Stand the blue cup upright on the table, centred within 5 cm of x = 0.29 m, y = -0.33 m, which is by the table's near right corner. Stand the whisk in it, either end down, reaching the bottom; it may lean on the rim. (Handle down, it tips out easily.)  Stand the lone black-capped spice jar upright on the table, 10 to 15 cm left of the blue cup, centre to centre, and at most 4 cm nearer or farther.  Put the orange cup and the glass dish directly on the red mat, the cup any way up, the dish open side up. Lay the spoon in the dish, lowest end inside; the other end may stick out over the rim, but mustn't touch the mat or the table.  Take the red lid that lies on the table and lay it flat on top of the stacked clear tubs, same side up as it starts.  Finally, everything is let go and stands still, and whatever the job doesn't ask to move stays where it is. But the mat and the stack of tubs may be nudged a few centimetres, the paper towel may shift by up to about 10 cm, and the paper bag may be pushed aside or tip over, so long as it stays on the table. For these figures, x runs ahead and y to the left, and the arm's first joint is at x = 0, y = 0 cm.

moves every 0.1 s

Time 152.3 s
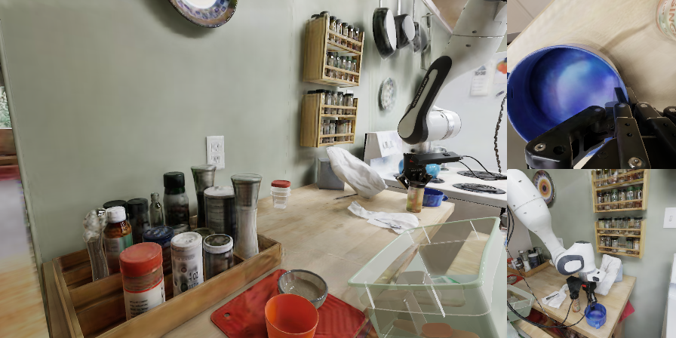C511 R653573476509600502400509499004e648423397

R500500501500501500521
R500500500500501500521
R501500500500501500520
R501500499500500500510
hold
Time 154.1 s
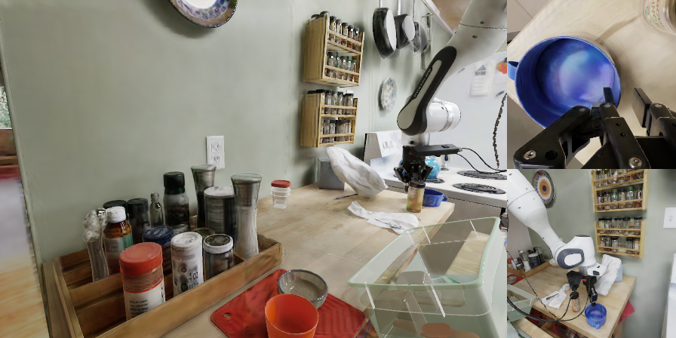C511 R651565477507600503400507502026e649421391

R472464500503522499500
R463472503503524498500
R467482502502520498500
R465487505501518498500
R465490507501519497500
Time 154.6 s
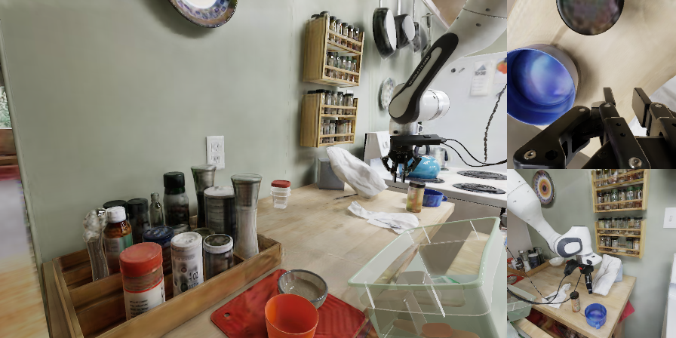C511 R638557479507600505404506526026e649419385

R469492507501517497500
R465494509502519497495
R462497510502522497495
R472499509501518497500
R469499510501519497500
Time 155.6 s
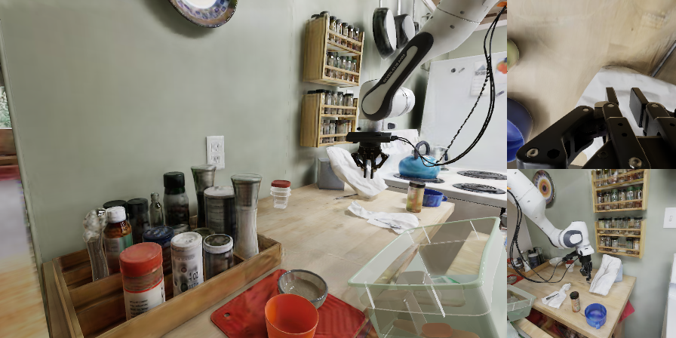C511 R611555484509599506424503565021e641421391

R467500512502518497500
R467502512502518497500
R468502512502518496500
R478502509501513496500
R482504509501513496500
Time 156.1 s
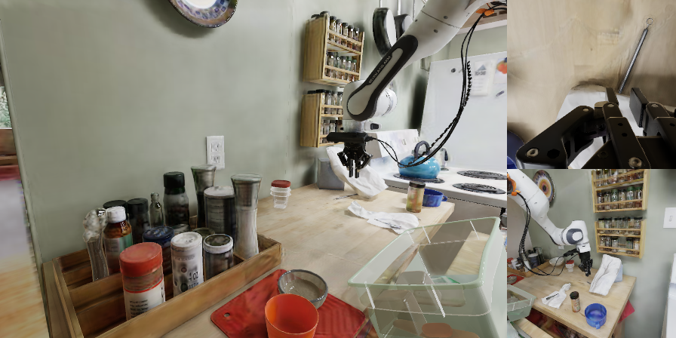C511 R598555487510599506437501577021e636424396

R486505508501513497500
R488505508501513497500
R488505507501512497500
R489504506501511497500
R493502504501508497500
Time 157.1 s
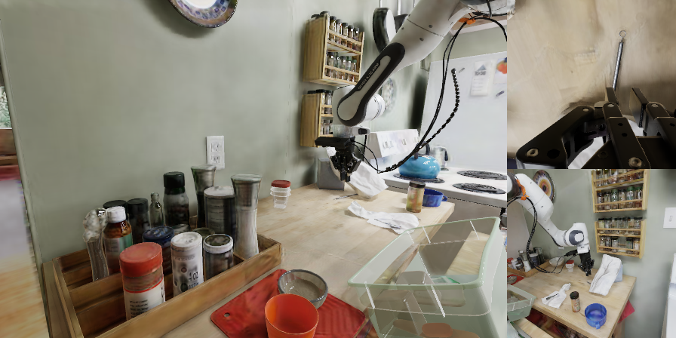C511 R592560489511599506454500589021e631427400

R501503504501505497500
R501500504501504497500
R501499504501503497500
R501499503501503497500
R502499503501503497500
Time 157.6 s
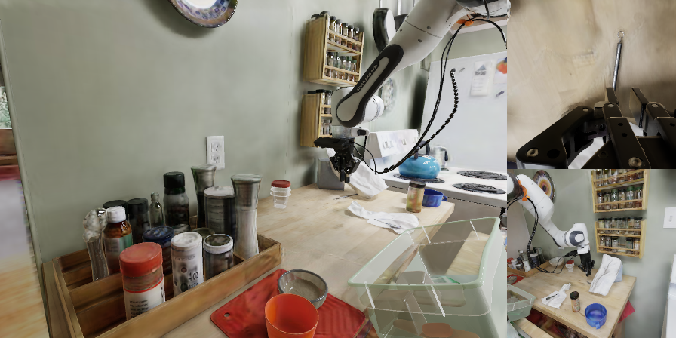C511 R591560489512599506455500589021e631428401

R502499502501502497500
R502499502501502497500
R502499502501502497500
R502499502501502497500
R502499503501502497500
R502499503501502497500
R502499502500502498500
R501499501
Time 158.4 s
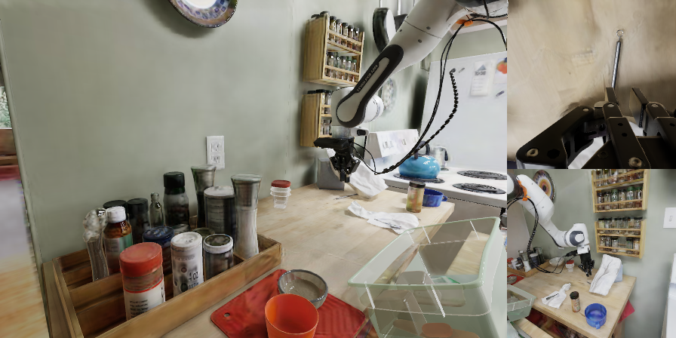C511 R591560490512599506456500590021e631428401

R501499501
R501499501
R501499501
hold
hold
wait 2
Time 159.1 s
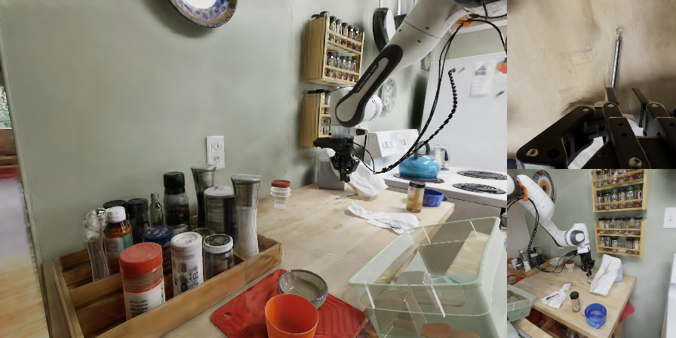C511 R592560490514599506457501590021e630428401

hold
hold
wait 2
R503507501
R504514501
R505526502501501500500
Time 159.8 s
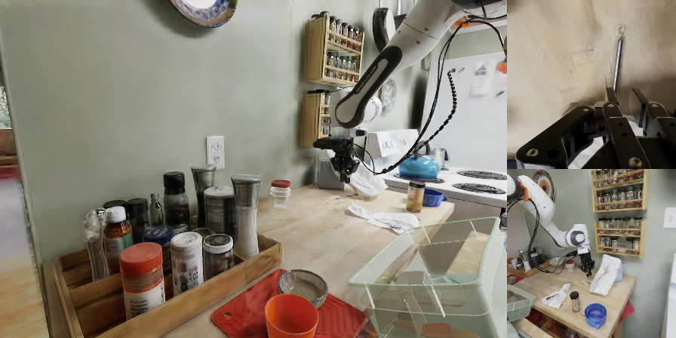C511 R592562490515599505457502590021e630429403

R504532504
R503532504501502501500
R503529504
R503523505
R502518506
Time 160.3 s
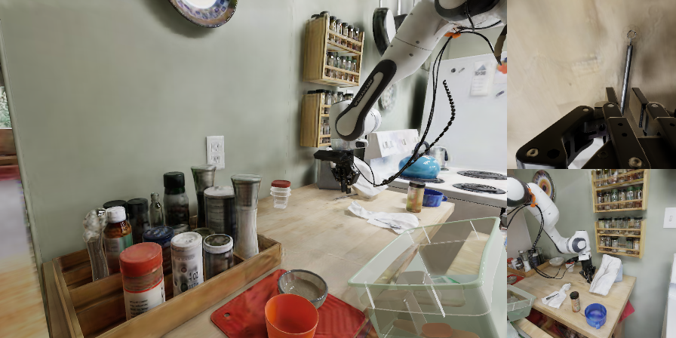C511 R594572490516599504459503591021e627432408

R501514506
R501511506
R501510506
R501509506
R501510506
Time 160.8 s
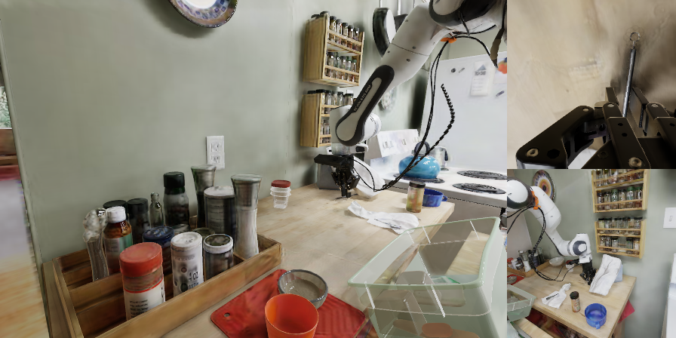C511 R594576490515599504459503591021e626434410

R501510505
R501507505
R501504505
R501504505
R501504505
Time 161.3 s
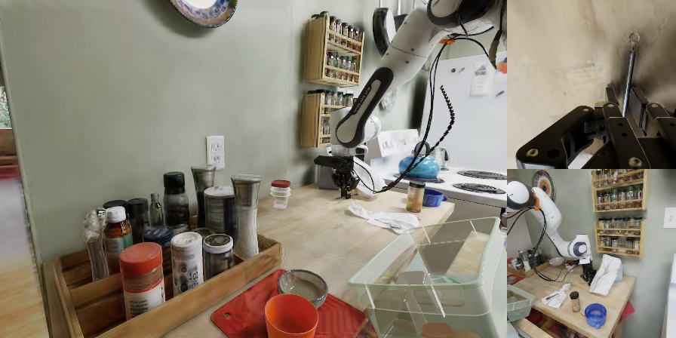C511 R594578490515599504459502591020e625435411

R501504504
R501504503
R501504502
R501504502
R501504502
R501504502
R501504502501500500479
R502504501501500500479
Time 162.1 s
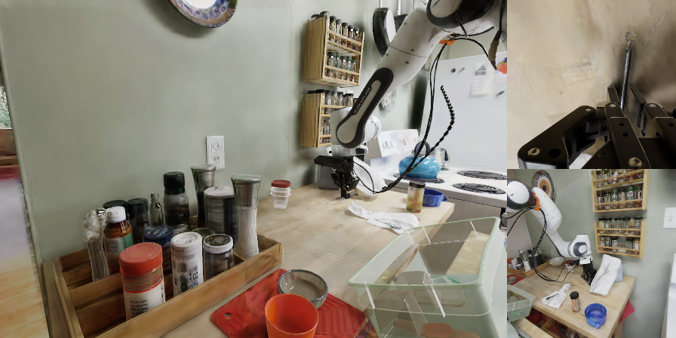C511 R594578491514599505459501591012e625435411

R502503500501500500482
R501503499500500500493
R501500498500500500495
R501500498500500500495
R501500498500500500495
R501500498
R501500498
R501500498
R501500498
R501500498
R501500498
R501500498
R501500498
R501500498
R501500498
R501500498
R501500498
R501500498
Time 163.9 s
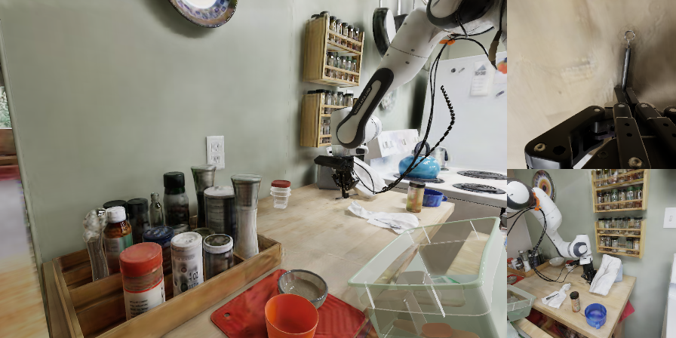C511 R594578492514599506459500591005e625435411

R501500498
R501500498
R501500498
R501500498
R495500495
R488499491
R476498486
R466497481
R458496478
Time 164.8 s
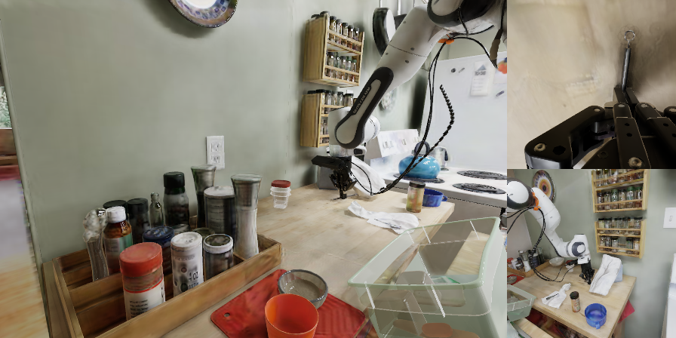C511 R590578488514599506459500591005e624434409

R456495477
R456494476499498500495
R456492477498497501495
R465482473496494503495
R474472469494492505495
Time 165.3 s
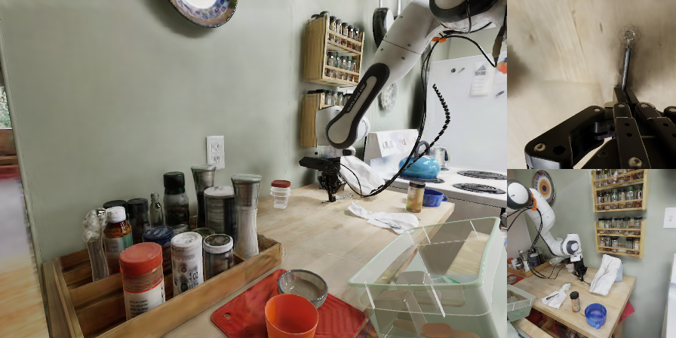C511 R575577478513599505455501589005e622433405

R494457469493491506495
R511445469492489507495
R528436471491487508495
R538433472491486509495
R545436473491485510495
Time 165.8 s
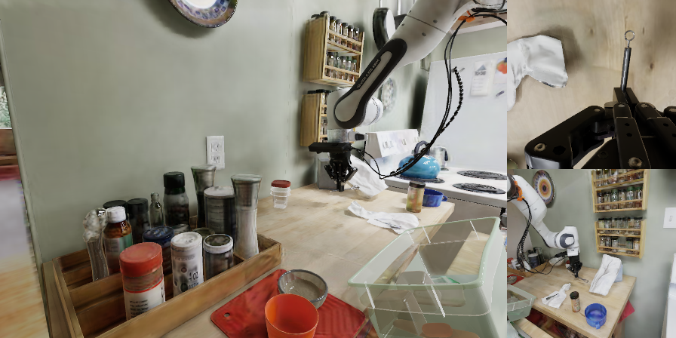C511 R582562468506600497444506583005e632425395

R548441473491484511495
R546451477491484511495
R544459481492485510495
R538467486493487510495
R536472489493487509495
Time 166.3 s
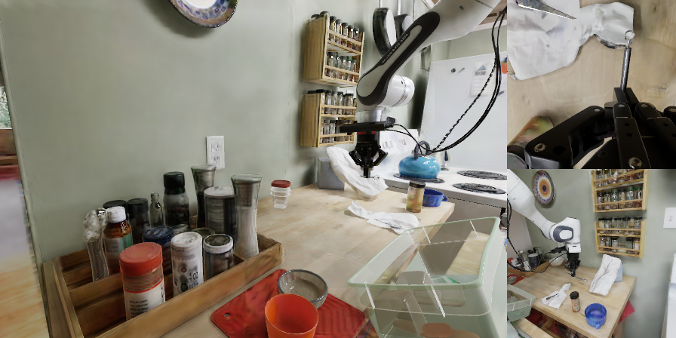C511 R601549461499599487431509572005e645419381

R536476492494488509495
R536477494494488509495
R537479496494488510495
R538479498494488510495
R536480499494489510495
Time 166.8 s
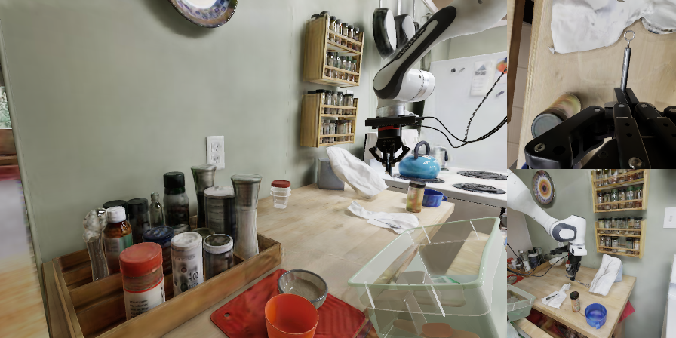C511 R619546458495598478422510562005e651418376

R537481500494489510495
R537481500495489510495
R535481501495489510495
R537481503496490509495
R539480505496491508495
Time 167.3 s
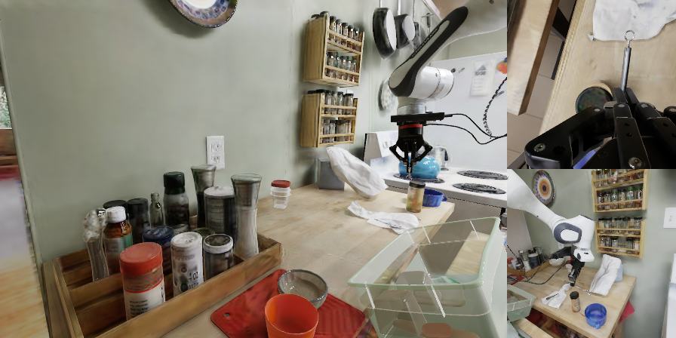C511 R635544456490595470415508552005e654417374

R539480506497491507495
R542482508497491506495
R544485508497490506495
R543487508497490506495
R542498509495488507495
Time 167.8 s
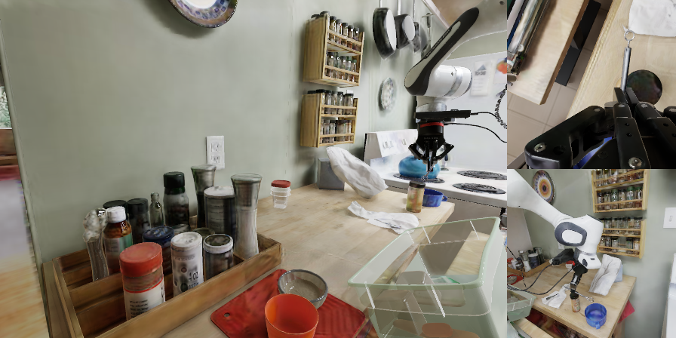C511 R651542454486593465411504545005e656418375

R540507510494486507495
R530508512494488506495
R518515516496491504495
R508517519497493503495
R502514520499495502495
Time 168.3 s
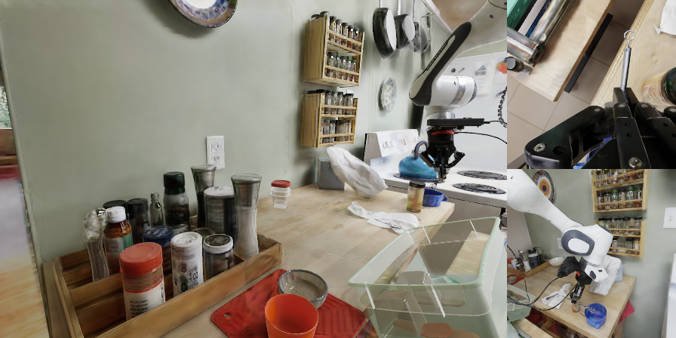C511 R660549452487590458407503536005e655419384

R499514523501497503495
R497512524502498503495
R495510524502498503495
R495508523502498503495
R494506523502499503495
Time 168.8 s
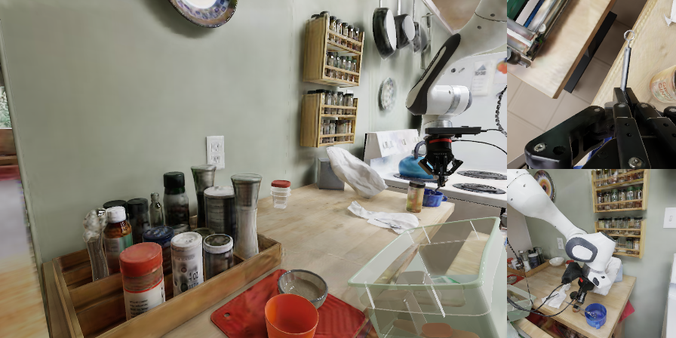C511 R661556454488589456406504535005e653421391

R494505523502499504495
R494504523503499504495
R494504522503498503495
R494503522503498503495
R494501521502498503495
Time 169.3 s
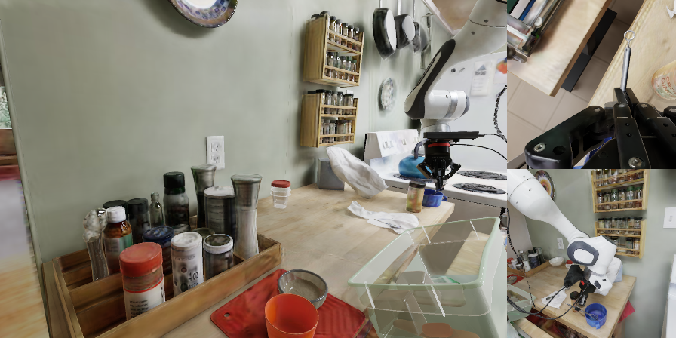C511 R661559455488589456406504535005e652422394

R494498520502499504495
R494496520503499504495
R494495519503499504495
R495495519503499504495
R495495519503499503495
R495495519503499503495
R495495519503499503495
R495494518503499503495
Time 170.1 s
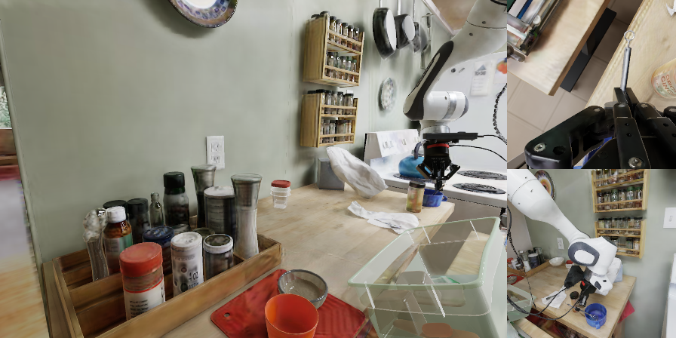C511 R661560455487589457406504535005e652422395

R495494518503499503495
R495495516502499503495
R496497513501499503495
R496497511501499503495
R496497511501499503495
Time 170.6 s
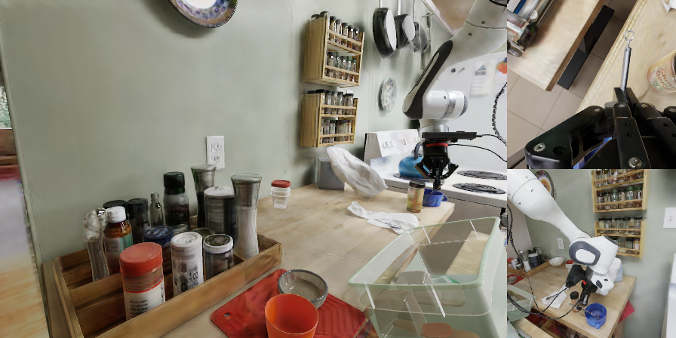C511 R660559457487590457406503535005e652422395

R496497511501499503495
R496496511501499502495
R497496511
R497496511
R497496510
R497496510
R497496510
R497496510
R497496510
R497497509
R498498505
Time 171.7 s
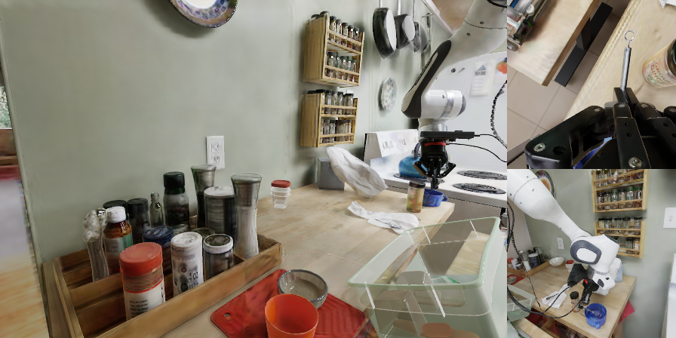C511 R660559460486590459406501534005e651422396

R499499502
hold
hold
R500498499
R500498499
R500498499
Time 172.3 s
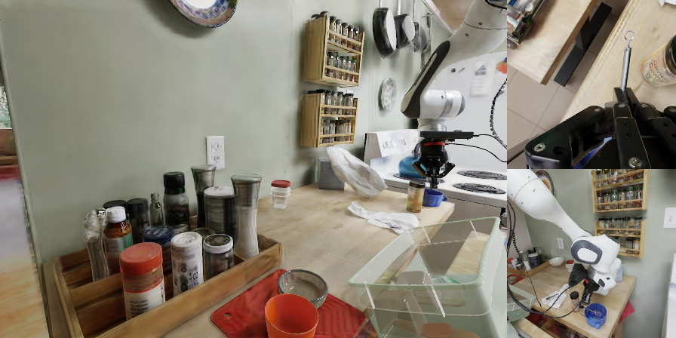C511 R660559460486590458406501534005e651422396

hold
hold
hold
hold
hold
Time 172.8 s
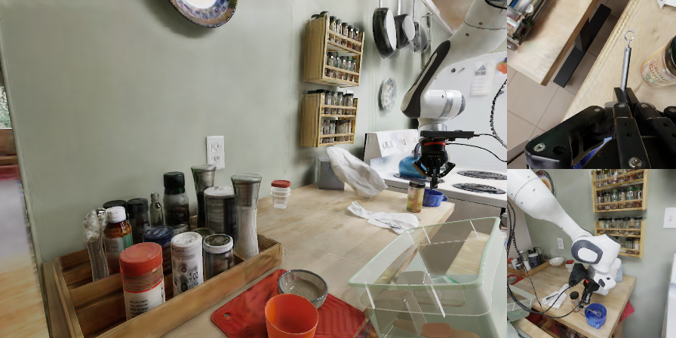C511 R660558460485590458406501534005e651422396

R500500500500500500519
R500500500500500500519
R500500500500500500518
R500500500500500500508
hold
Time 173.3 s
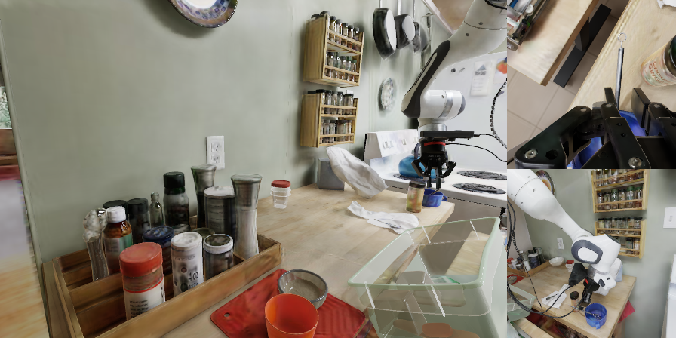C511 R660558460485590458406501534024e651422396

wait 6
R501493503
R502486506
R502474512502498500500
R502464517503496500500
R490463517505491500500
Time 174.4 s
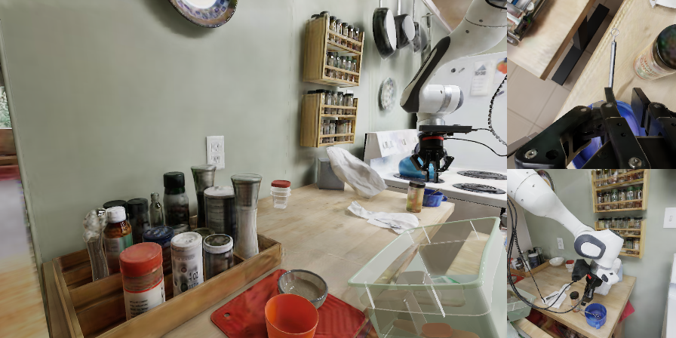C511 R659552464485590459405499532024e651422396

R478465515507488500500
R474474510507488499500
R467484505507488498500
R463492502507488497500
R463497501507489497500
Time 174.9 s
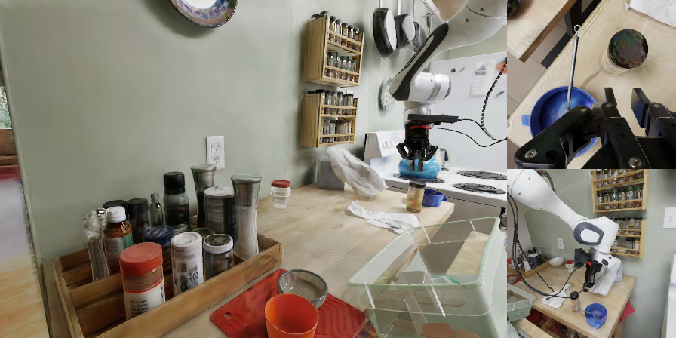C511 R647545469488592463402495519024e650421391

R461502499508489497500
R459505497509489497500
R463506495509490497500
R462506490510489498500
R462505486511489498500
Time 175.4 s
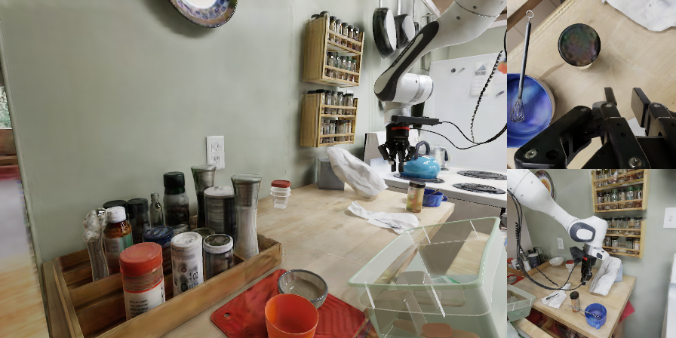C511 R630547470493595469400494503024e648420389

R471504486510491498500
R472503480511490498500
R472504476511489498500
R480502479510492498500
R479503473510491498500
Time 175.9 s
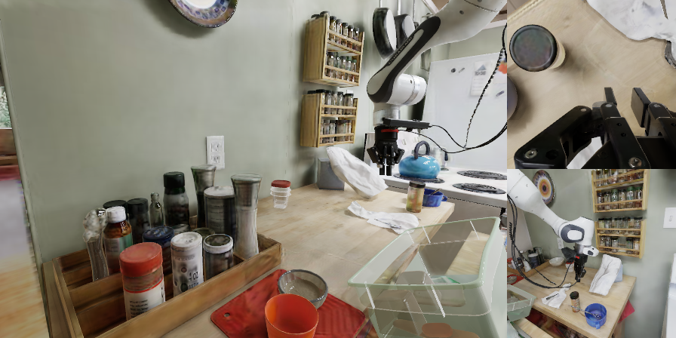C511 R618549465496597476401493489024e647419384

R478503469511491499500
R485502474510493499500
R484502468510492499500
R485502463510492499500
R488502468509494499500
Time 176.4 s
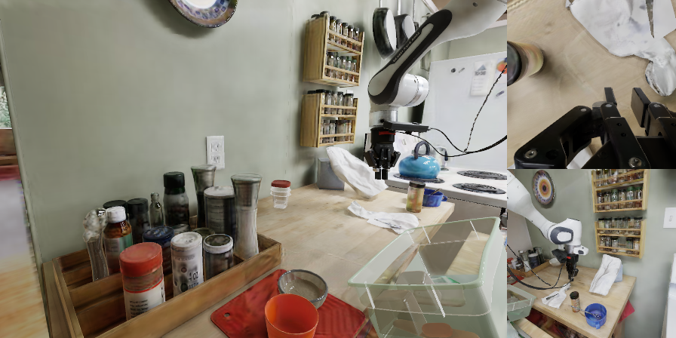C511 R610550455498598482403494477024e648418376

R487502464509494499500
R487503461509494499500
R490503466508495499500
R489504463509495500500
R490505464509495500500
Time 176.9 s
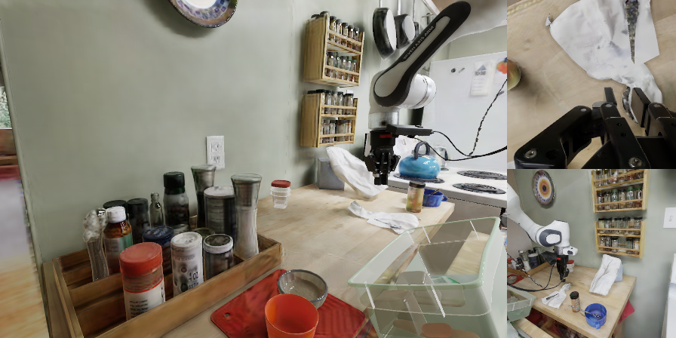C511 R603552444500599487405496469024e651417369

R490506466509495500500
R492507469509495500500
R494508475508495501500
R496508479508496501500
R497507483507497501500
